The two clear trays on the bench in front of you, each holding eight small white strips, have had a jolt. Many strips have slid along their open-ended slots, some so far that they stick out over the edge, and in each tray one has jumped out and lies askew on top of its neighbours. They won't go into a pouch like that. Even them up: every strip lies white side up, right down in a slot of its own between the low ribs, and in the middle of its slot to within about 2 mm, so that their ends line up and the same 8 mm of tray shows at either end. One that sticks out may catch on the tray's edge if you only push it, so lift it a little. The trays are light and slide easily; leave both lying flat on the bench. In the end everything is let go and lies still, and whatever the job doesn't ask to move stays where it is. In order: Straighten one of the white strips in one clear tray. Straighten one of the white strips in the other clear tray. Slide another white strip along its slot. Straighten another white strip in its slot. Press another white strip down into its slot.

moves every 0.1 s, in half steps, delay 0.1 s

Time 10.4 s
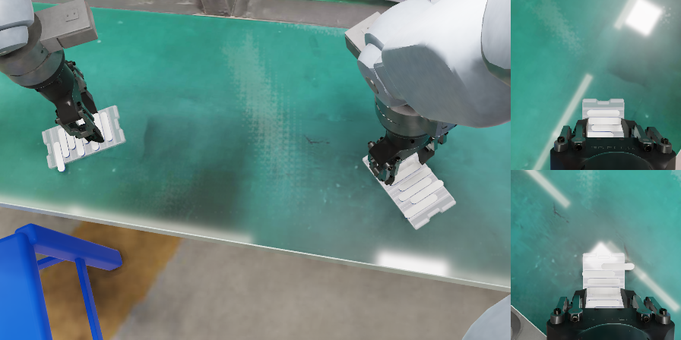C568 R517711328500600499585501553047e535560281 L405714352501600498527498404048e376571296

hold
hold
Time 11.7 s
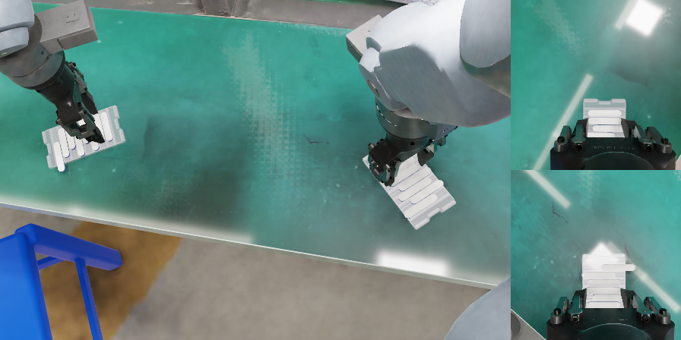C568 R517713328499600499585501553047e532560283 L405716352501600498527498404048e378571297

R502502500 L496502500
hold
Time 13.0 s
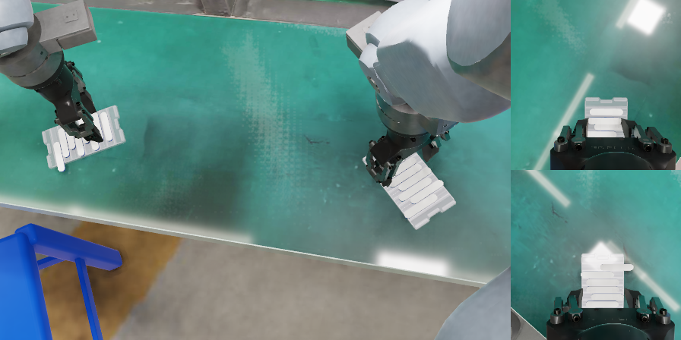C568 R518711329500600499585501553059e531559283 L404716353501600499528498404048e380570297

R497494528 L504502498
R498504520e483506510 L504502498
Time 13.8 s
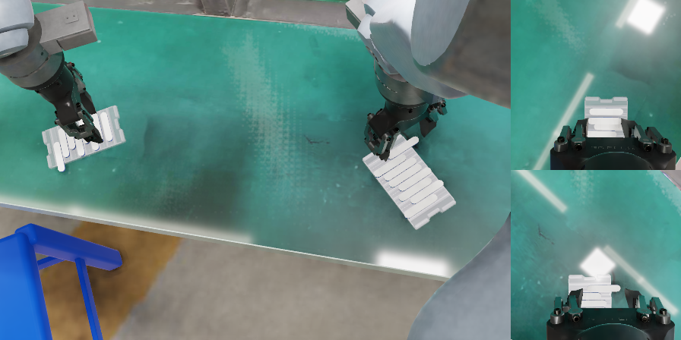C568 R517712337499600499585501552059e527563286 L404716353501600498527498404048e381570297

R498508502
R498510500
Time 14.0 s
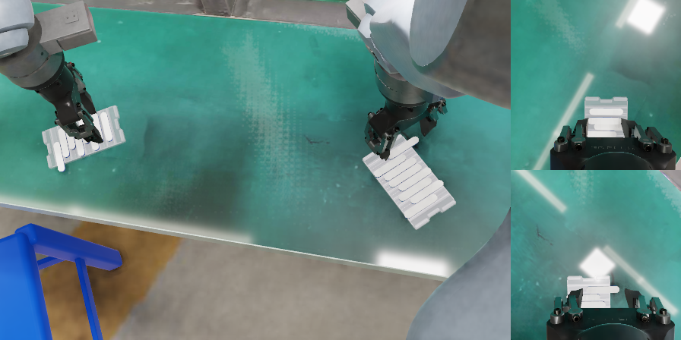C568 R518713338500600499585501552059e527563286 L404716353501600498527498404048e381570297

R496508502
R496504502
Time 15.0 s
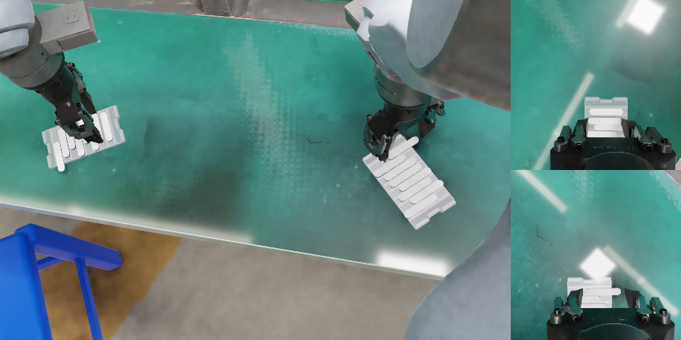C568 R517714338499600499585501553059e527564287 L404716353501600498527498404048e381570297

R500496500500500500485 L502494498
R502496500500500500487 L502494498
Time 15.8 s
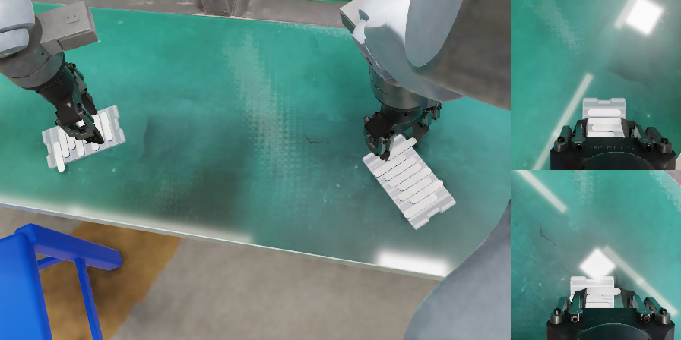C568 R516714337500600500585500553047e527563286 L405715352501600498527498404048e381570297

R489498493
R489498495 L498502500
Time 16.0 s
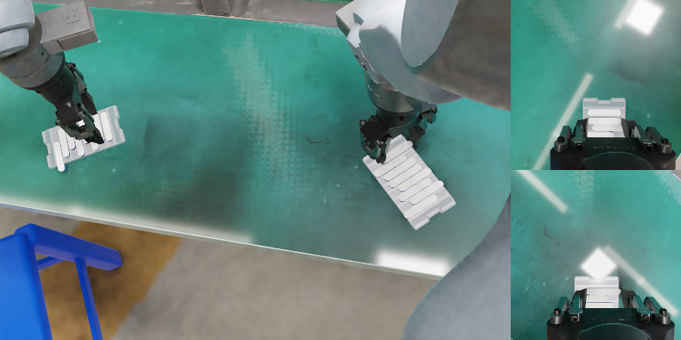C568 R515714336500600500585500553047e526563286 L405715352501600498527498404048e381570297

R487500493 L500504500
R487500493
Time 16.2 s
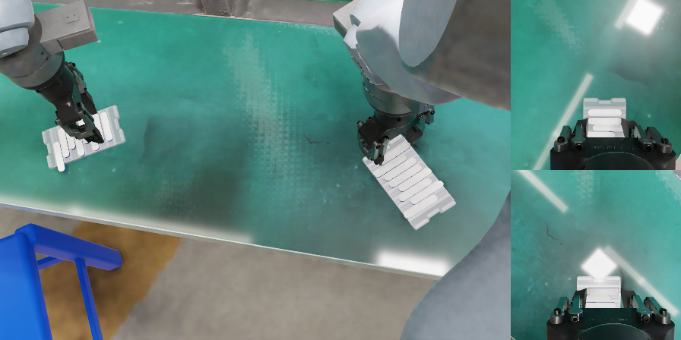C568 R514714336500600500585500553047e526563286 L405715353501600498527498404048e381570297

R492500497 L500504500
L498506498
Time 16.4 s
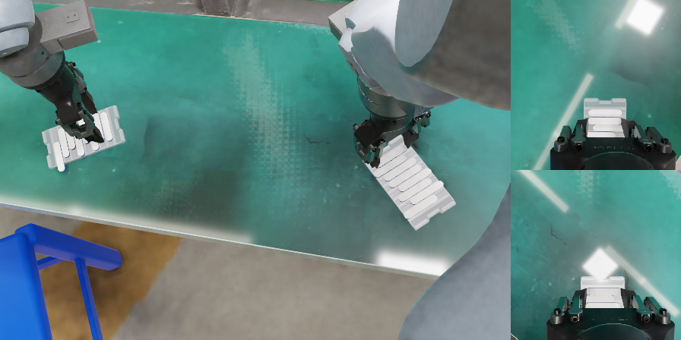C568 R513714335500600500585500553047e526563286 L405715353501600498527498404048e381570297

L500506498
hold
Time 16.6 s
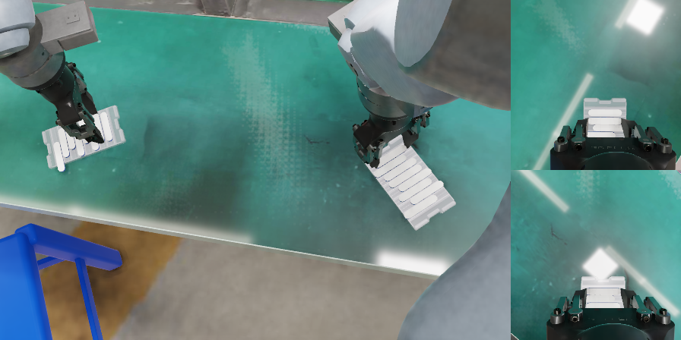C568 R513714335500600500585500553047e526563286 L405716353501600498527498404048e381570297

hold
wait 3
R500498500500500500526 L500500500500500500510
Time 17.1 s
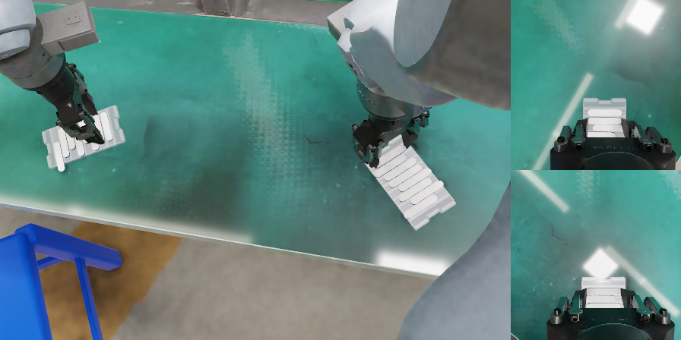C568 R513714335500600500585500553047e526563286 L405716352501600498527498404048e381570297

R500498500500500500526 L500500500500500500510
R507500489500500500520 L500494500500500500511
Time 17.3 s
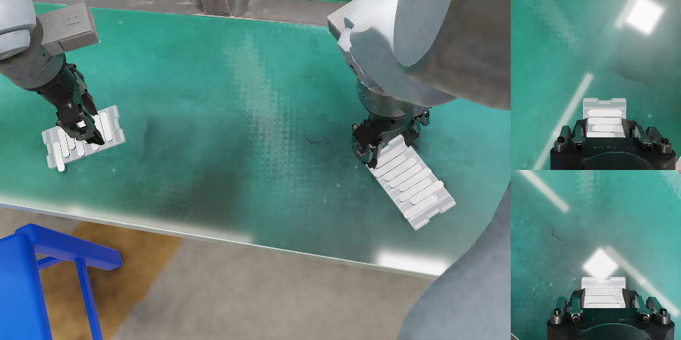C568 R513714335500600500585500553060e526563286 L405716352501600498527498404052e381570297

R512502479500500502506 L500488500500500500506
R512502481 L477482486
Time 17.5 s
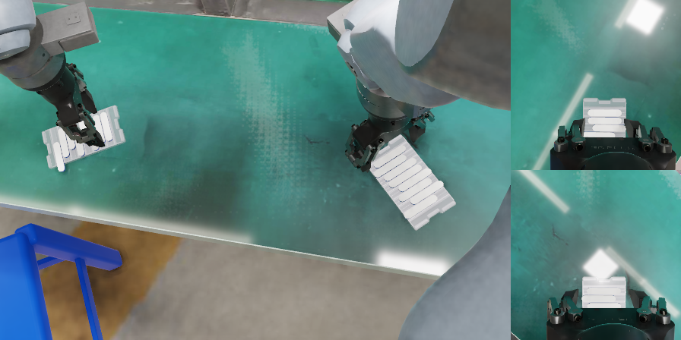C568 R513713334499600500585501553072e526562286 L405716352501600498527498404058e381570297

R509502491 L455480470
L461490476
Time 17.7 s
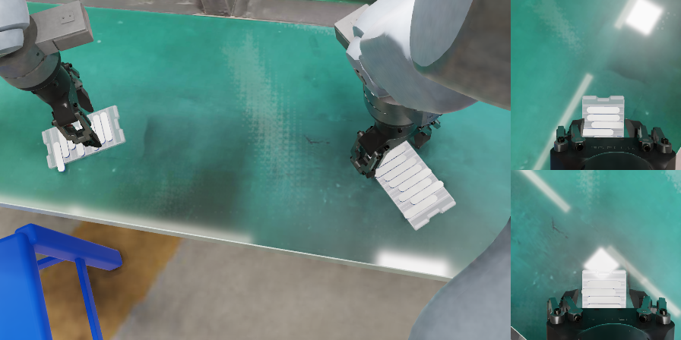C568 R514714333499600500585501553072e527562285 L402714351501600498527498404060e379568296

L471498475
L470500477
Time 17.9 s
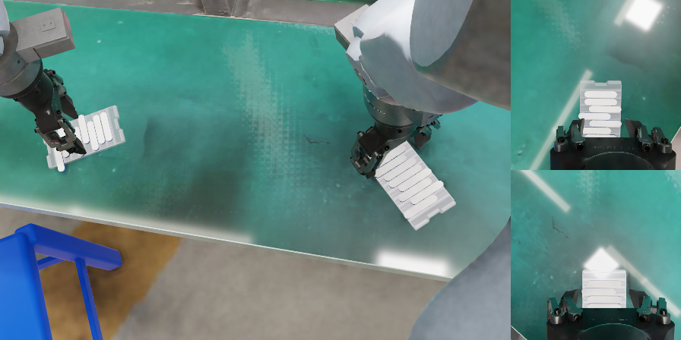C568 R514714333499600500585501553072e527562285 L399713349501600498528498404060e376566295

L461500474
L478500482
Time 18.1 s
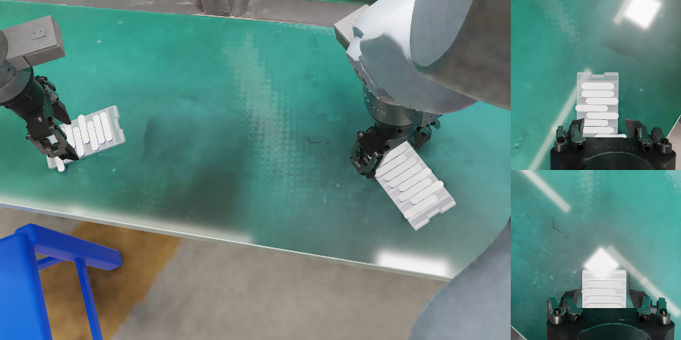C568 R514714333499600500585501553072e527562285 L395714346501600498528498404060e374565294

L483504488e502492498
L483506490e504494500
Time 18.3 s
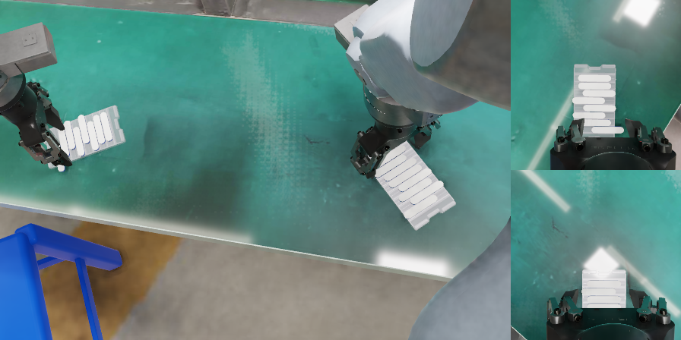C568 R514714333499600500585501553072e527562285 L393714345501600498528498404060e373565293

L481506490
L489504491
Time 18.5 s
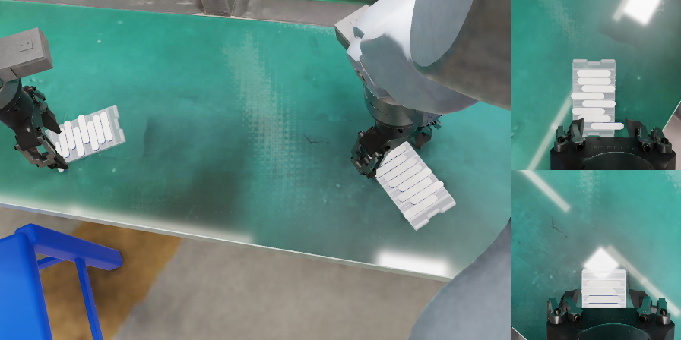C568 R514714333499600500585501553072e527562285 L392715344501600498527498404060e374564293

L489504491
L491502493
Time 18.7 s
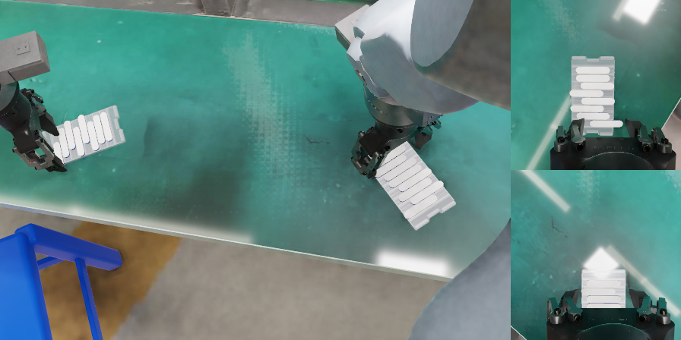C568 R514714333499600500585501553072e527562285 L391715343501600498528498404060e373564293

L494504497
L496508500
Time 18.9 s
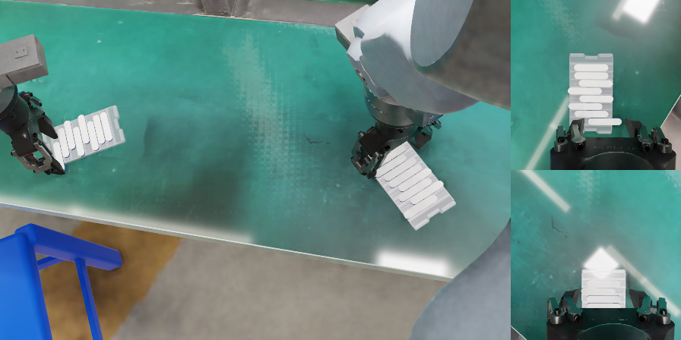C568 R514714333499600500585501553072e527562285 L390716343501600498528498404060e373564293

L496510500
L498508498
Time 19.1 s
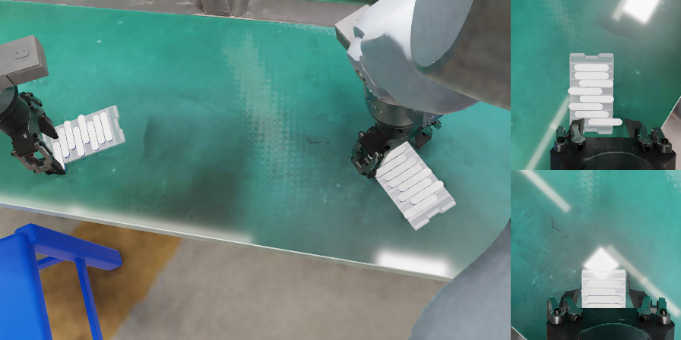C568 R514714333499600500585501553072e527562285 L390716343501600498528498404060e373565293

L498504500
hold
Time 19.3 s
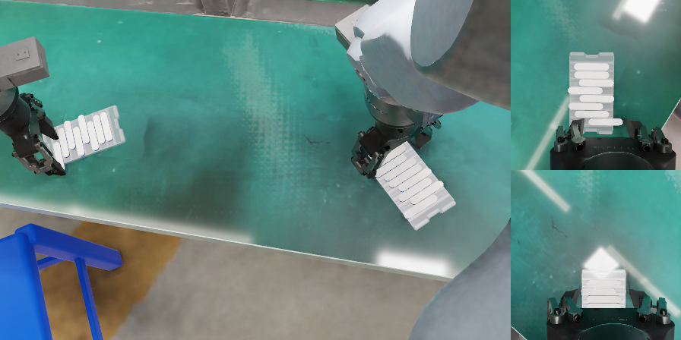C568 R514714333499600500585501553072e527562285 L390717343501600498528498404060e373565293

hold
hold
R500500500500500498488 L500500498500500500495
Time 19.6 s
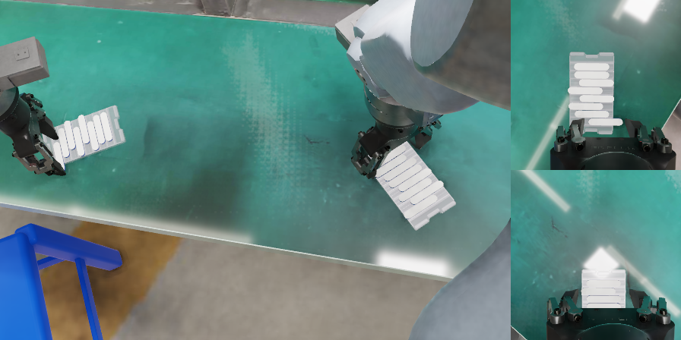C568 R514714333499600500585501553072e527562285 L390717343501600498528498404060e373565293

R500500500500500498488 L500496498
R500498500500500500480 L500496498500500500485
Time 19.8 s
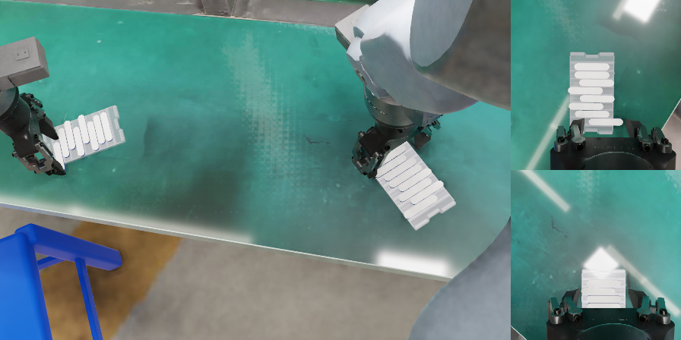C568 R514714333499600500585501553067e527562285 L390717343501600498528498404058e373565293

R500498500500500500486 L500498496500502500487
R500498500500500500486 L500498496500500500491
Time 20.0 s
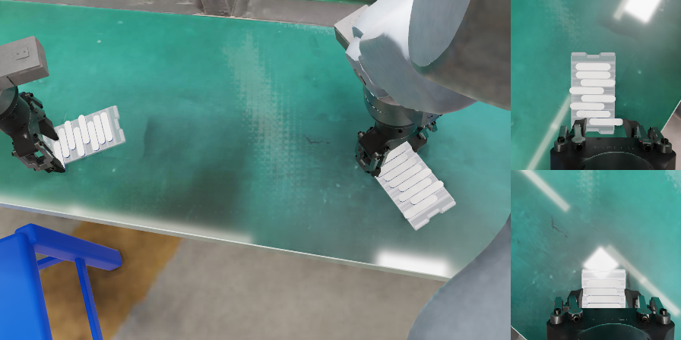C568 R514714333499600500585501553056e527562285 L390717343501600499527499404051e373565293

R500498500500500500492 L500496496
R500498500500500500522 L495496509
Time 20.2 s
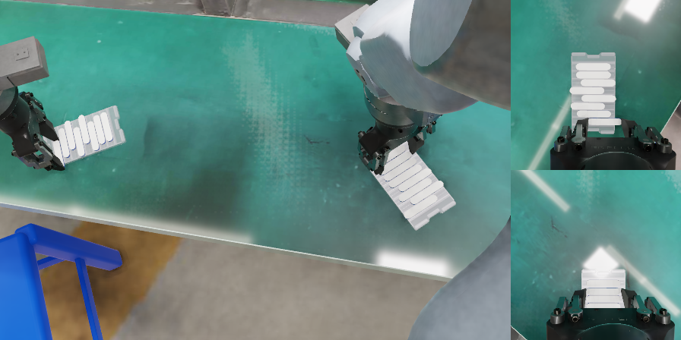C568 R514714333499600500585501553048e527562285 L390717343501600499527499404048e373565293

R500498500500500500523 L490496523
R507498487500500500518 L489498529500500502507
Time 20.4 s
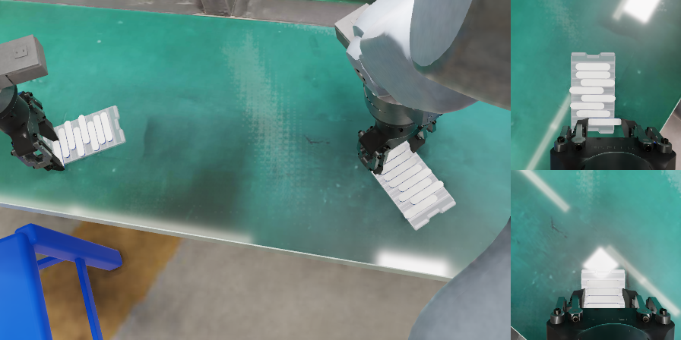C568 R514713333499600500585501553059e527561285 L390716344501600498528498404048e373565293

R512498479500500500506 L492500519
R516500474 L495502511
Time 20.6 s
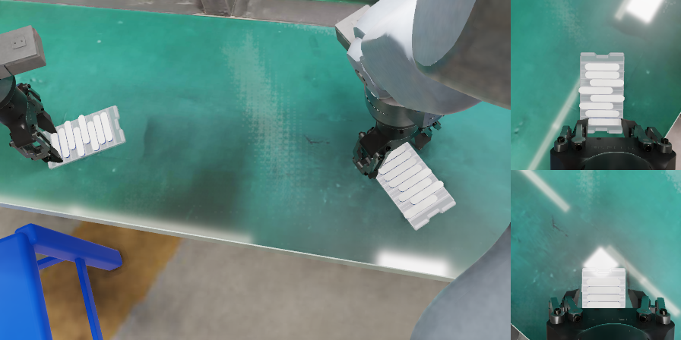C568 R515713332499600500585501553069e528561285 L389716347501600498528498404048e373566294

R509500485 L496500504
R507500487 L498500502
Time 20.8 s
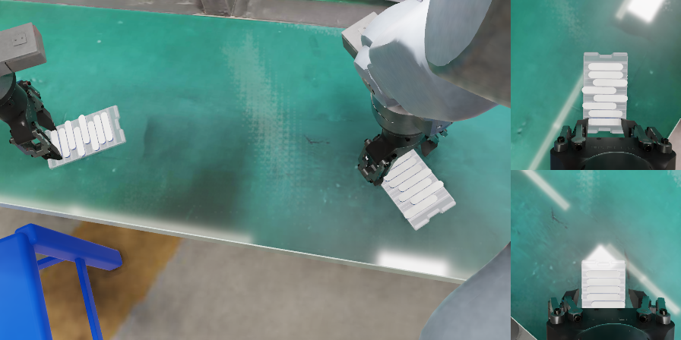C568 R516713329499600500585501553070e529560284 L389716347501600498528498404048e374567294

R507500489
R509502487
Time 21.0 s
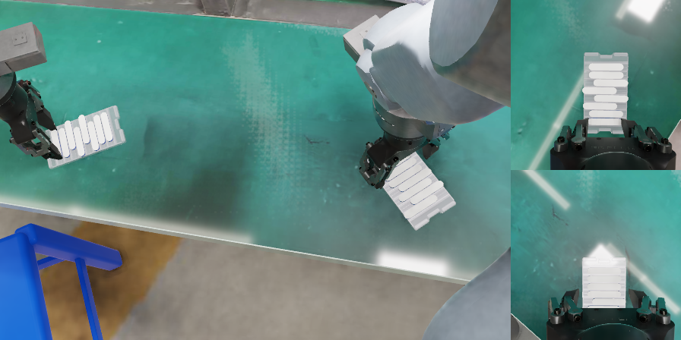C568 R517713328499600500585501553070e529560284 L389716348500600498528498404048e374567294

R507502489
R509502489
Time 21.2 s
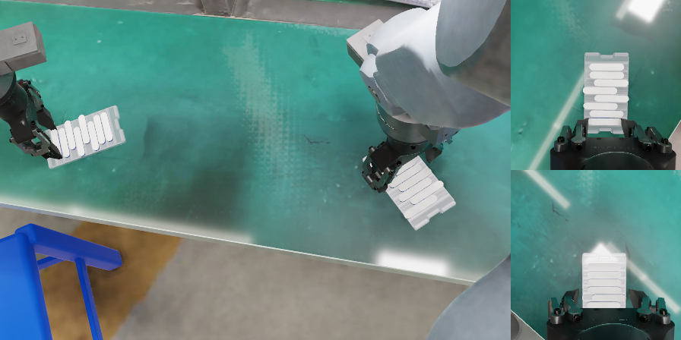C568 R517713327499600500585501553070e530559283 L388716348500600498528498404048e374567294

R509502489
R507502491
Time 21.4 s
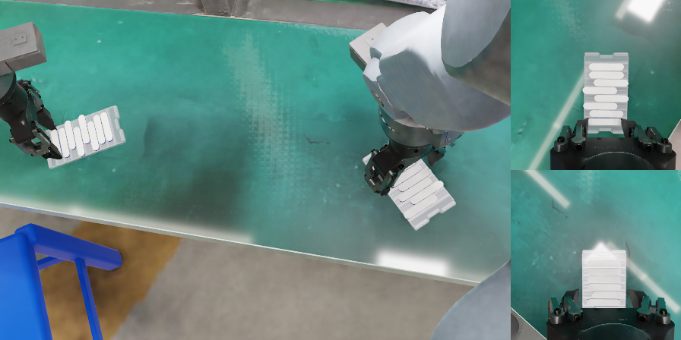C568 R518714326499600500585501553070e531559283 L388716348500600498528498404048e374567294

R502500496
hold
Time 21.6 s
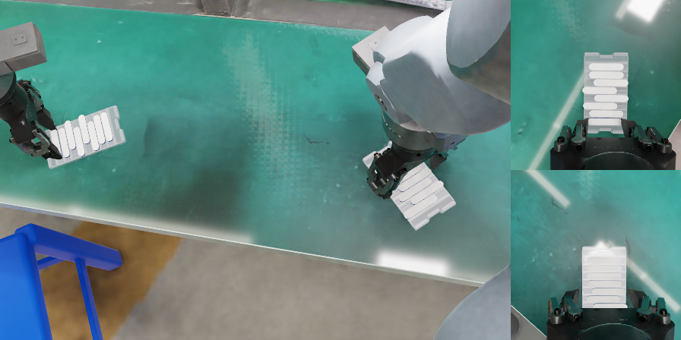C568 R519714325499600500585501553070e531559283 L388716348500600498528498404048e374567294

hold
hold
R502500502500500500489 L498500500500500500527
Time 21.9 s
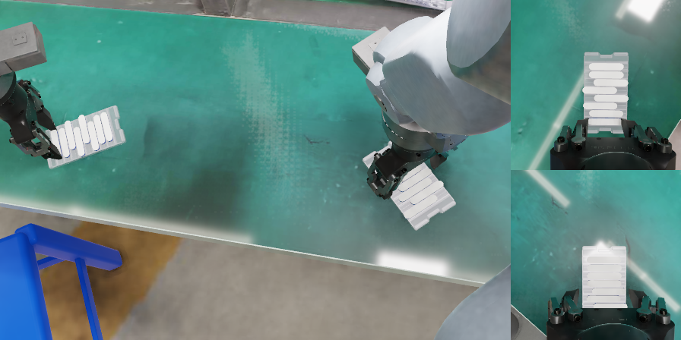C568 R519714325499600500585501553070e531559283 L388716348500600498527498404048e374567294

R502500502500502500489 L498500500500500500527
R500500500500502500482 L510498503500500500520
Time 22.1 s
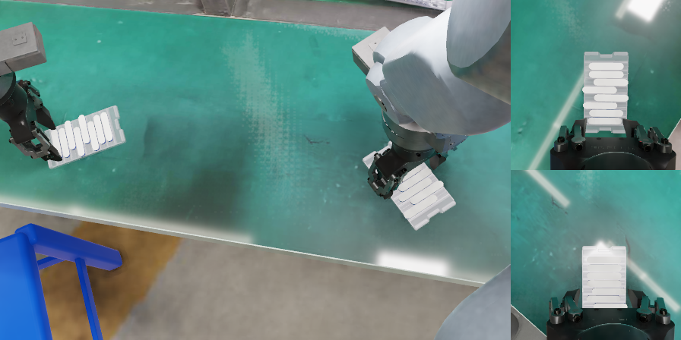C568 R519714325499600500585501553065e531559283 L388716348500600498527498404061e374567294

R502500500500500500487 L523496506500500500506
R500498500500500500486 L533500507
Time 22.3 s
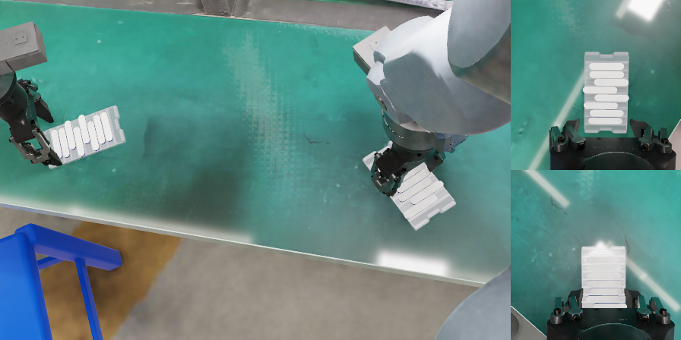C568 R519714325499600500585501553055e531559283 L389716348500600498527498404073e374567294

R500498500500500500492 L531504507
R500498500500500500495 L518504504
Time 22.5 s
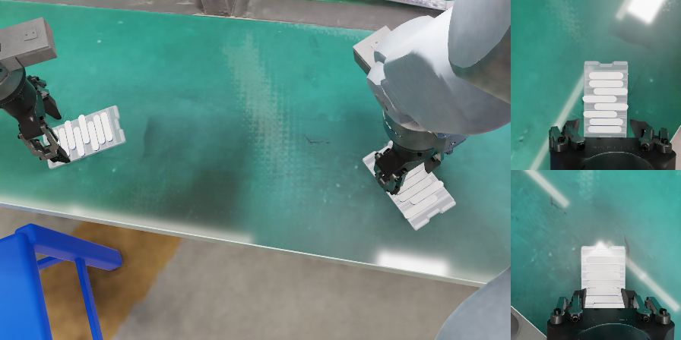C568 R519713325499600500585501553048e531559283 L392716349500600498527498404074e376567295

R500500498498500500528 L508502503
R500500498498500500528
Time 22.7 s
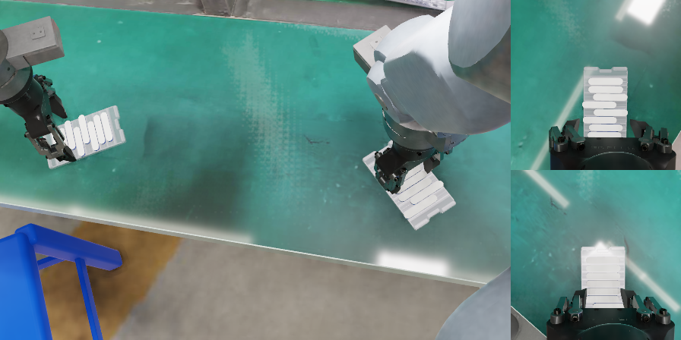C568 R519713325499600500585501553050e531559283 L393716349500600498527498404074e377567295

R505500493500500500522
R509500485500500500507
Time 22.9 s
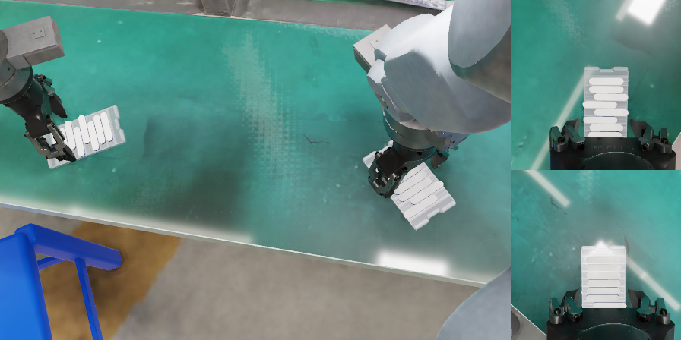C568 R519713325499600499585501553071e531559283 L393716349500600498527498404074e377568295

R510500483
R505498491
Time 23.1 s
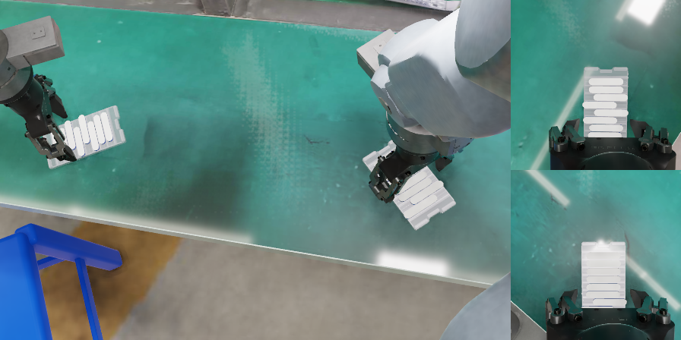C568 R520713324499600499585501553075e532558282 L394716349500600498527498404074e377568295

R503500492
R505500491
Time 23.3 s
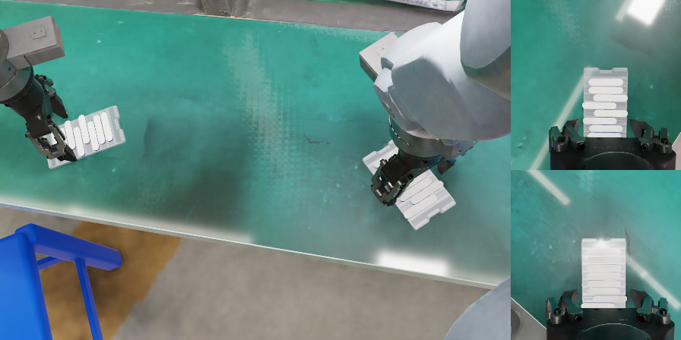C568 R520713323499600499585501553075e532558282 L394716349500600498527498404074e377568295

R509502487
R509502489
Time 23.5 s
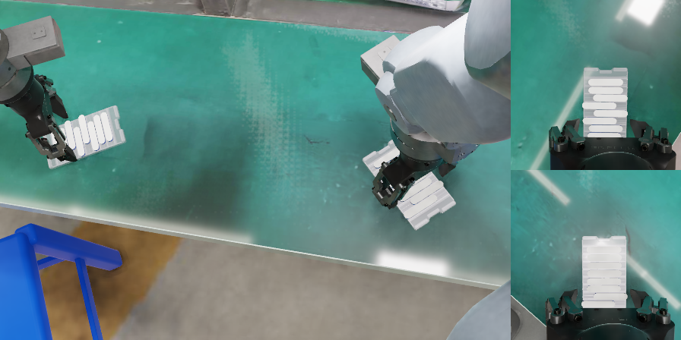C568 R521713322499600499585501553075e533558282 L394716349500600498527498404074e377568295

R505502491
R504500496
